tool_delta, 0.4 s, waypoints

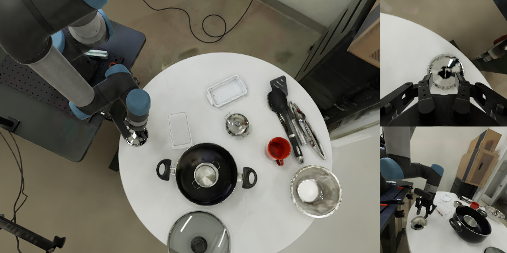R -226 1111 238, -21 97 -14, -55 0 83, 44. Camera 1179, 0 97 23, 100 0 0

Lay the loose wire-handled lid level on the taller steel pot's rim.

R494505537498500507474
